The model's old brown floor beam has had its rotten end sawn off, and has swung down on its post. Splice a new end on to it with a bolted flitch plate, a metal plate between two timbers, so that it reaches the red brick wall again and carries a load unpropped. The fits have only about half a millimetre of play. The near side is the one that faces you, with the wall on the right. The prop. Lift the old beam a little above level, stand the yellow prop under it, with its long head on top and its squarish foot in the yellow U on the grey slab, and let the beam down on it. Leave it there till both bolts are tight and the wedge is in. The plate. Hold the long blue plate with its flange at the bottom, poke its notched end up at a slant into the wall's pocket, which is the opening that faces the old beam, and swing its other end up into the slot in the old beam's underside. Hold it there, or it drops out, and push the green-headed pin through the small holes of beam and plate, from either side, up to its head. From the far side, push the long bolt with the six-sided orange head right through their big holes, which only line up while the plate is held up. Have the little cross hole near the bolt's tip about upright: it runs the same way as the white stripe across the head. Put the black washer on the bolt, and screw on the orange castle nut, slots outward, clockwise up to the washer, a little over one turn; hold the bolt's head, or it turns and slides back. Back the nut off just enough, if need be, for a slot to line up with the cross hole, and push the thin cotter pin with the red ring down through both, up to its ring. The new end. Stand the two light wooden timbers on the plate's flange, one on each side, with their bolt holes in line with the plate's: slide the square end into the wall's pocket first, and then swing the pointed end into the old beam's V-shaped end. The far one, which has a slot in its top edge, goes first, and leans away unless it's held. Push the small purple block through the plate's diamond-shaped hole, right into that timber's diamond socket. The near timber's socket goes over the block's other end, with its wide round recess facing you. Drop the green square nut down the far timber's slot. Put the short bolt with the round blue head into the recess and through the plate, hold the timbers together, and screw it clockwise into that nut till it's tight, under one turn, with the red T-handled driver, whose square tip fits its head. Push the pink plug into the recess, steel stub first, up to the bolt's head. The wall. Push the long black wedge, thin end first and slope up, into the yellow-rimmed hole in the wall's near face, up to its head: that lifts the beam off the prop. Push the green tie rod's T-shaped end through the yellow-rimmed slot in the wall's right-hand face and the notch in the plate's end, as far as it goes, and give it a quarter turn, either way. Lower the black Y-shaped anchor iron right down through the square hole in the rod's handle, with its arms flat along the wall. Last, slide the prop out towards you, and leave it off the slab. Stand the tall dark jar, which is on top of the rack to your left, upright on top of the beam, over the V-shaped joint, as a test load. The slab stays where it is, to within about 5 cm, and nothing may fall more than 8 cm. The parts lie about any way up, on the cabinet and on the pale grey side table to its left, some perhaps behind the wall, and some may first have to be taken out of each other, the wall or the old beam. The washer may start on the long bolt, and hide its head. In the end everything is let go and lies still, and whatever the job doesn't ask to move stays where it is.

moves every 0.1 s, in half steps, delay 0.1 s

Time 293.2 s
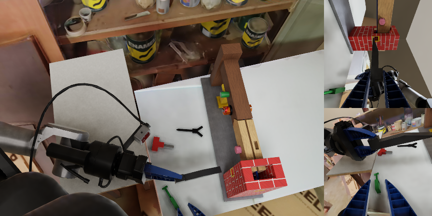C566 R514680262452531582588523542029e563614154 L513664277596500473501400504025e388633303

R494514487503482459500 L528496509504518500490
R497508493503486470500 L528496509504518498490
R497506495501492484500 L516498506502512499490
L504500503
hold
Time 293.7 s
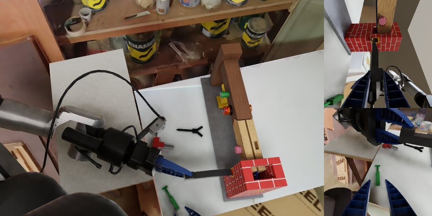C566 R513682260452541578586502551029e565611155 L518664279593500462501400502025e396631312

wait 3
L503500501
L506500499
L509498500
L509500500
L509500500
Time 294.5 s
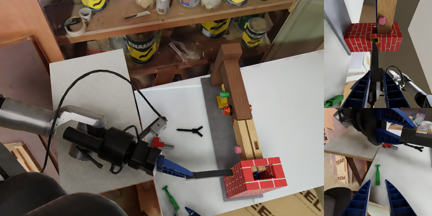C566 R513682260452541578586501552029e565610155 L519664279592500462501400502025e397632312

L507500501
L507500501
L509500500
L510500502
L510500502
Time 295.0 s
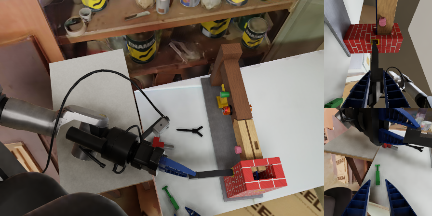C566 R513682260452541578586501552029e565610155 L521664279592500462501400502025e398632313

L509500500
L509500500
L509502500
L510502502
L510500502
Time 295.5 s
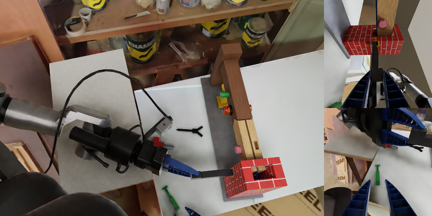C566 R513682260452541578586501552029e565610155 L523664280592500462501400502025e400633313

L511500499
L511500499
L509500500
L509500500
L510500502
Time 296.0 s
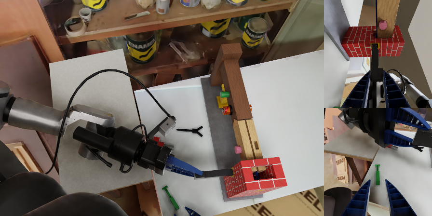C566 R513682260452541578586501552029e565610155 L525664280592500462501400502025e401634314

L510500502
L509500500
L509502500
L509502500
L510500502
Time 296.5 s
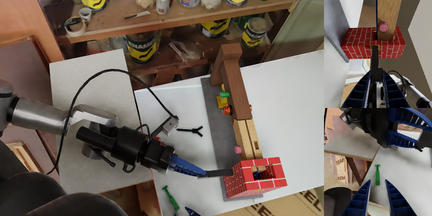C566 R513682260452541578586501552029e565610155 L527664280592500462501400502025e403635314

L510500502
L509500500
L509500500
L512500501
L512500501
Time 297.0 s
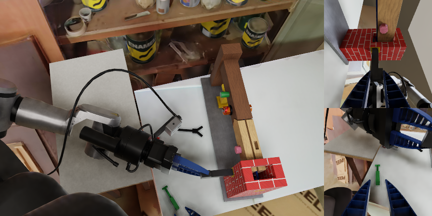C566 R513682260452541578586501552029e565610155 L529664280592500462501400502025e405635314

L509500500
L507500501
L509500500
L509500500
L509500500
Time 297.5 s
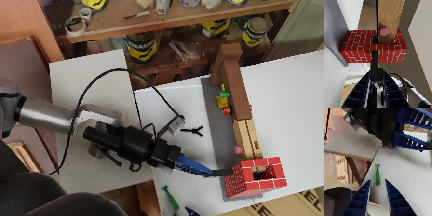C566 R513682260452541578586501552029e565610155 L531664280592500462501400502025e407636315

L509500500
L509500500
L510500502
L510500502
L509500500
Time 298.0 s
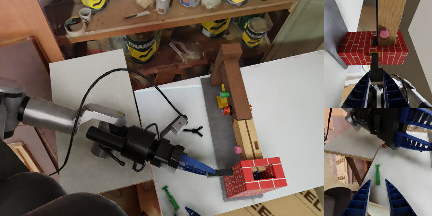C566 R513682260452541578586501552029e565610155 L533664281592500462501400502025e408637315

L509500500
L509500500
L509500500
L509498500
L512498501
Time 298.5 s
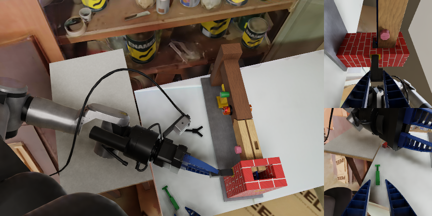C566 R513682260452541578586501552029e565610155 L535664281592501462501400502025e410637315

L510500502
L509500500
L509498500
L510498502
L510500502
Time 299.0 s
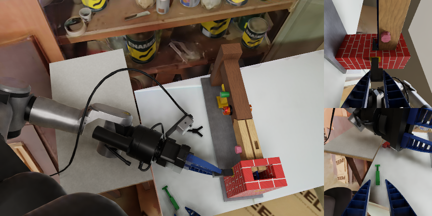C566 R513682260452541578586501552029e565610155 L537664281592501462501400502025e412638315

L509500500
L509498500
L507498501
L504500500
hold
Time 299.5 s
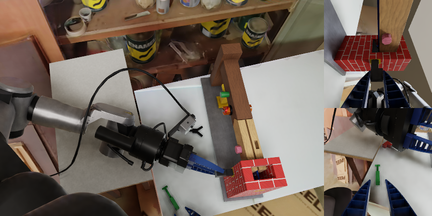C566 R513682260452541578586501552029e565610155 L538664281592501462501400502025e413638316

L500500500
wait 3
L503500501
L507500501498500501490
L510500502
L510500502
L510500502
L512500501
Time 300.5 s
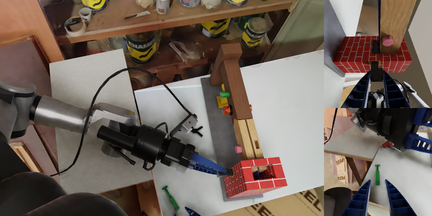C566 R513682260452541578586501552029e565610155 L539664281592500462501400502025e414638316

L509500500
L509500500
L510500502
L510500502
L510500502
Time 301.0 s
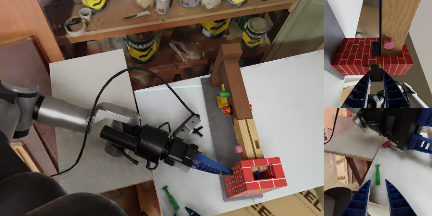C566 R513682260452541578586501552029e565610155 L541664281592500462501400502025e416639316

L510500502
L510500502
L510500502
L507500501
L509500500
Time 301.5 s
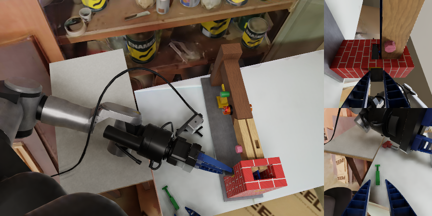C566 R513682260452541578586501552029e565610155 L543664281592500462501400502025e417639316

L512500501
L500500500
L500500500
hold
hold
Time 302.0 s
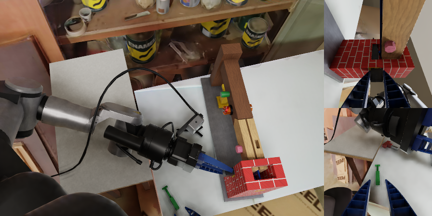C566 R513682260452541578586501552029e565610155 L543664281592500462501400502025e418639316

hold
L500500500500500500514
L500500500500500500513
L500500500500500500510
hold
hold
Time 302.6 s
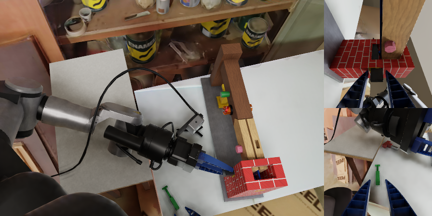C566 R513682260452541578586501552029e565610155 L543664281592500462501400502036e416638317

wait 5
L476500511
L452500520502500499500
L443512529526500503500
L446518530549500506500
L450516530559500508500
L454518528560500509500
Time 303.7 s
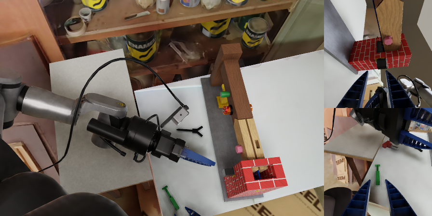C566 R513682260452541578586501552029e565610155 L530668288592515464505404473036e407629320

L457516527559502508500
L461516525559504508500
L466514523559506512500
L473510522559506512500
L478506519559510512488
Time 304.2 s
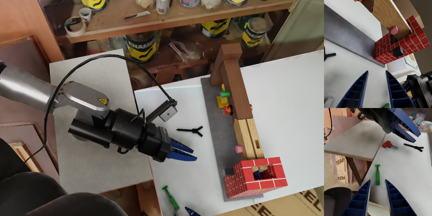C566 R513682260452541578586501552029e565611155 L521672295588541477511434426036e403613326

L479508517558512515488
R494514510 L481510535557518517493
R485528520 L479516550554520521500
R482528524 L478524581551522520500
R486522522 L476530593547528520500
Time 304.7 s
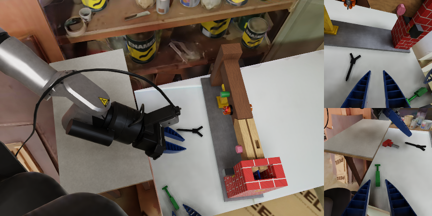C566 R511686263453541578586501551029e565615158 L514677306577563489502480402025e411595333

R490516520 L482526588537520513500
R489512519 L488516563524514509500
R492506511 L491510528512506506500
R497500504 L501500511
hold
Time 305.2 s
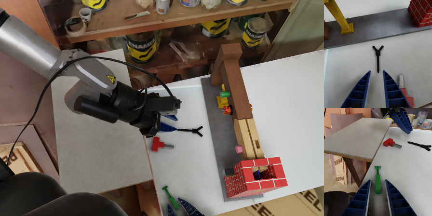C566 R509689266452541578586501552029e564619161 L511682320570571495493500400025e415588335

hold
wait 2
L514520498
L530540497
L527540496
L519530498
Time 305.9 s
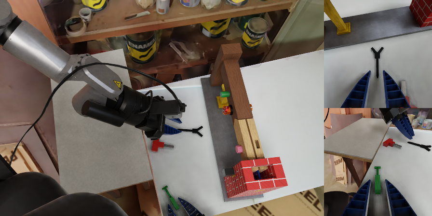C566 R509689266452541578586501552029e564619161 L516687319570571495492500400025e419592335

L515520499
L513516500
L509508500e499516498
Le493510499
R500502500500500500470 L498500501497500499475
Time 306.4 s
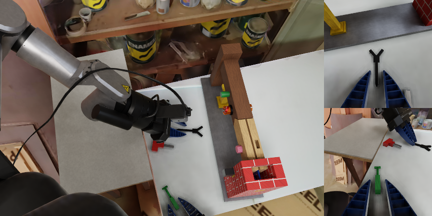C566 R509689266452541578586501552029e564619161 L518691319570571495492500400025e422596336

R500500500500500500470 L499500503500502500475
R498500501500500500485 L500500504500500500488
R498500501500500500491 L499500503500500500495
R498500501500500500491 L500500500500500500495
R498500501500500500491 L500500500500500500495
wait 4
R499478498 L500478500
R501454497 L499456498
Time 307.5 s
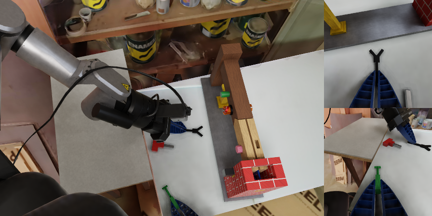C566 R509687266453541578586502551009e564617159 L518690319570571494492499400005e421594336

R521446475504506500491 L504442476488510494495
R540450453504510500491 L506440451478520491495
R564456439504518503491 L506436433470526488495
R582448444508522503491 L507434421464530484495
R595448457505526502491 L508434419462530485495
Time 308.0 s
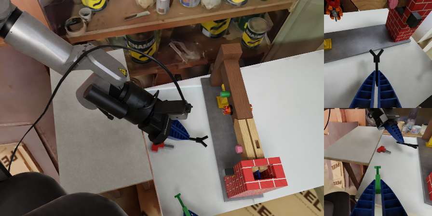C566 R521673256461536585591500541009e559606146 L519673304572560465472479406005e421587336

R599446475505526502491 L506436420462530485495
R601444490507524501491e462468461 L506434415462532485495
R606450494507524501491e465480468 L506436415460530486495
R606462501509526500491 L508440419463530487495e524546504
R602472505507524501491 L505444422465528486495e525554501
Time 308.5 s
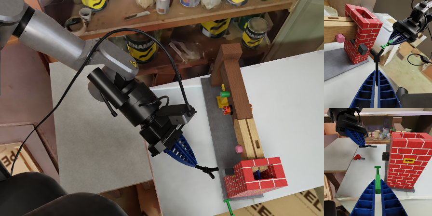C566 R547660254481529594598501519009e551597136 L521656281563531428444454431005e427590336

R578484505504516500491 L504456443473520489495
R555490505504510498491 L503470459481514493495
R527494505504506500491 L502484481491508495495
R508496503 L502496495
hold
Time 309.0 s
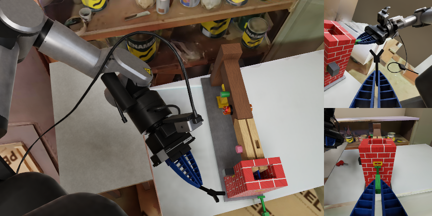C566 R559658255490526596599501510009e550598135 L521649272555516418434449445005e431596336

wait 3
R501498502
R501498506
R501500506
R500500504
R500500504499500498491
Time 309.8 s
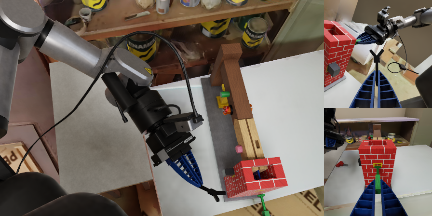C566 R559658256490526596599501510009e550599135 L522649272555516418434449445005e432597336

R500500504
R498500505
R498500505
R498500505
R497500504
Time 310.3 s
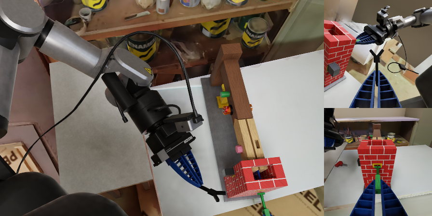C566 R559658257490527596599500510010e550600136 L522649272555516418434449445005e432597336

R497498504
R498498505
R499500507
R499500507
R500500504
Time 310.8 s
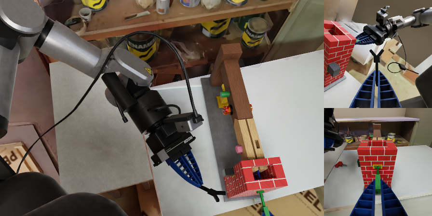C566 R559658258490526596599500510010e551600136 L521649272555516418434449445005e432597336

R500500504
R498500505
R499500507
R499500507
R499498507
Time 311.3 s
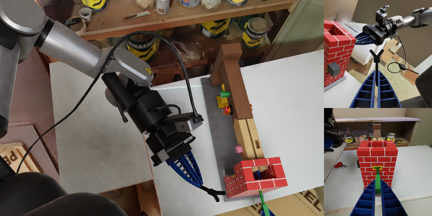C566 R559658259490526596599500510010e552601137 L521649272555516418434449445005e432597336

R499498507
R499500507
R499500507
R499500507
R499500507
